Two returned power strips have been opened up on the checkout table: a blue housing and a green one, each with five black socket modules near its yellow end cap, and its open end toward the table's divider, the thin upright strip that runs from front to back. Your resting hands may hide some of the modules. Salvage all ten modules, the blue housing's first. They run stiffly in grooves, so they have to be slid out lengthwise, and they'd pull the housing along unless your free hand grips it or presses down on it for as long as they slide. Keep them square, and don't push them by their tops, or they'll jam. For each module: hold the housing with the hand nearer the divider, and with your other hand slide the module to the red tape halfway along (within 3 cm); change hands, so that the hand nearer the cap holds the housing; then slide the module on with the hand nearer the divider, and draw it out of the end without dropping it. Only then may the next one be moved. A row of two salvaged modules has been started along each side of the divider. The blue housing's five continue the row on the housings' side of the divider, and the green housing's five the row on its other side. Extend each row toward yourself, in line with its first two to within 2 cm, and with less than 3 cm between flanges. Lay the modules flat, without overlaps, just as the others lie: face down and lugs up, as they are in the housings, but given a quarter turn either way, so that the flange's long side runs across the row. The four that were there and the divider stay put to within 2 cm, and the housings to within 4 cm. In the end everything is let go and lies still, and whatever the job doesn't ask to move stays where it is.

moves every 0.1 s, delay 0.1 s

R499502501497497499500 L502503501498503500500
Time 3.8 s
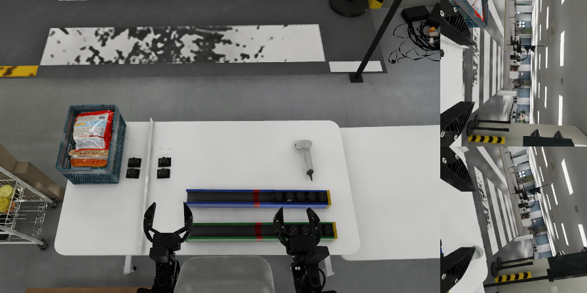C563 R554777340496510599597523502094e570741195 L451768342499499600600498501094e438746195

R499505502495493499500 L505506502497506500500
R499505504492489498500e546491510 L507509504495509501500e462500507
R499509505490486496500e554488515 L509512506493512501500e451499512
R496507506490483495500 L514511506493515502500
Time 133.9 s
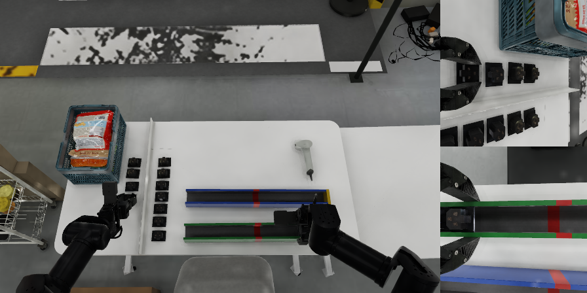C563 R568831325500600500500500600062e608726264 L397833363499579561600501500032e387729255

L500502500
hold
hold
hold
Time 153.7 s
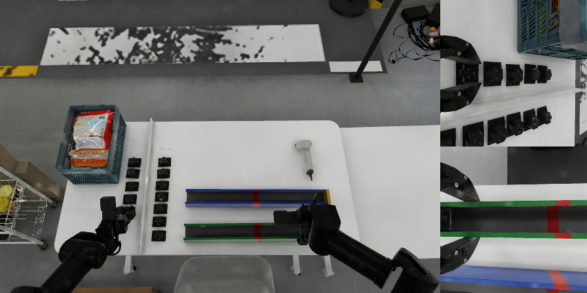C563 R567831325500600500499500600065e608726263 L397834351499579562600501501042e381725246

R516485500500500500505 L500478500500500500540
R523485500 L508471498500504500529
R524489499 L518470495500508500519
R523492499 L520474495500508500510
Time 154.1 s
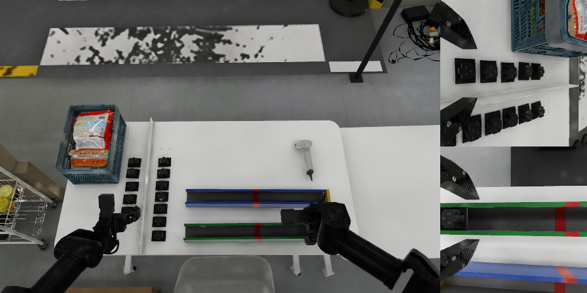C563 R574826325500600500499500600072e612722261 L399825350501579562600501498087e378720245

R516495500 L526486493500509500500
R511498499 L532496491500511500500
R510499499 L537501489499512500500
R509500499 L523500493499508500500
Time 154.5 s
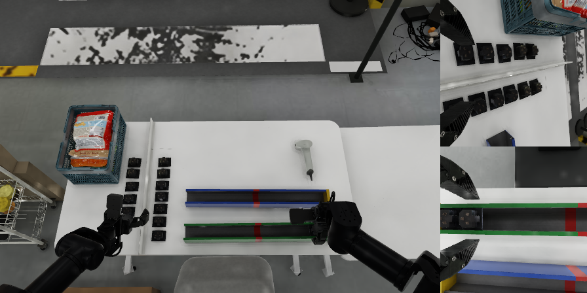C563 R580824325500600500499500600072e615719260 L411821347509579561599501483094e375717244

R504500499 L525499494500508499500
L531500492500511500500
L538501489499512500500
L525500493500508499500
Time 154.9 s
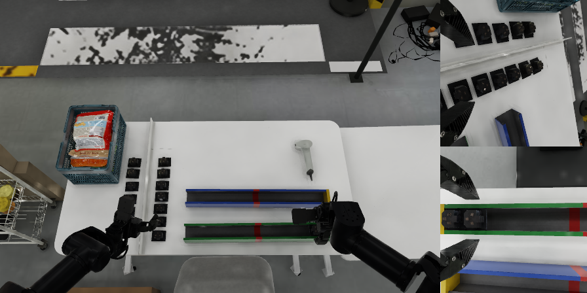C563 R582824325500600500499500600072e616718259 L422821344518579559595501470094e376717245

L525500493500508499500
L530501491500510500500
L538500490500512500500
L525500493500508500500
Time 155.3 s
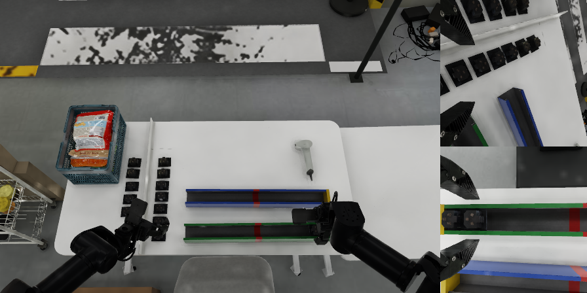C563 R582824325500600500499500600072e616718259 L434821341526579556590501457094e377719246

L525500493500508500500e505508500
L530501491499511500500
L538499490499512499500
L523499495500507500500
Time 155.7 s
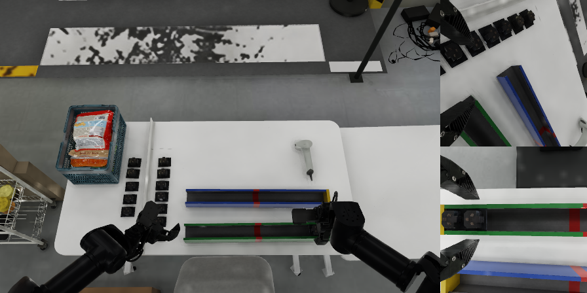C563 R582824325500600500499500600072e616718259 L445821338534579551583501444094e379722247

L525500493500508499500
L530501491500512500500
L537500490500513500500
L537499490500513500500
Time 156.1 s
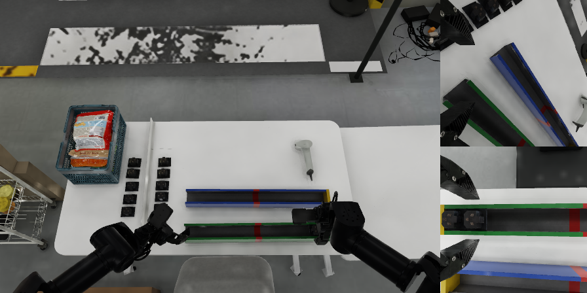C563 R582824325500600500499500600072e616718259 L457821335541579546574501433094e382724250

L537500489500514500500
L530500492500512500500
L530501492499514499500
L533503491500517500500
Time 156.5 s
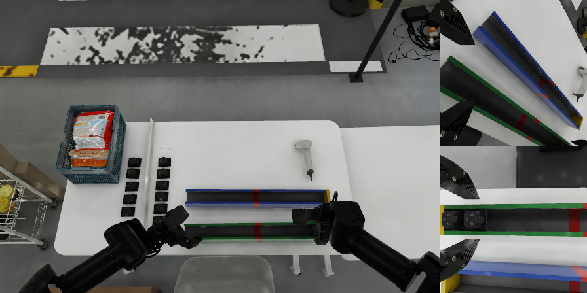C563 R582824325500600500499500600072e616718259 L471821331549579537560500420094e385727254

L522503494500511500500
L520506494499511500500
L520509494500514501500
L518505496500510500500e511507507
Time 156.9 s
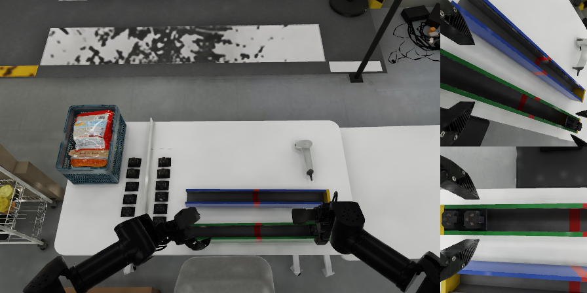C563 R582824325500600500499500600072e616718259 L481823328555579526542500409094e389729260

L513506496500510500500e509506506
L512508496500512500500
L512508497500511500500
L506504499500506500500
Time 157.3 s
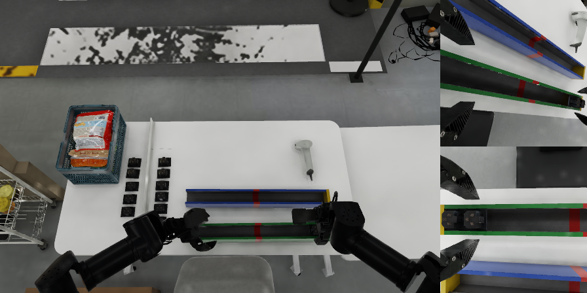C563 R582824325500600500499500600072e616718259 L487825326559579516527500404094e394731263

L505503499500507500500
L506504498500509500500
L506504499500509500500
L505504498500508500500
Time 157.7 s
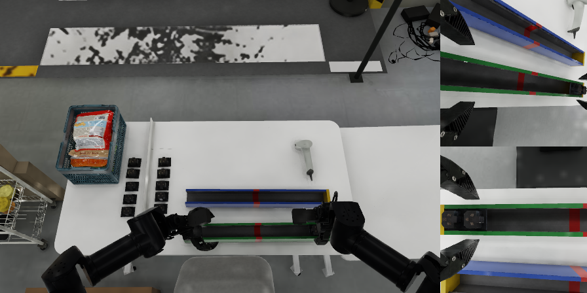C563 R582824325500600500499500600072e616718259 L490827325561579509515500401094e396732267

L505504499500508500500
L506504498500509500500
L504503500500507501500
L501502500500503501500
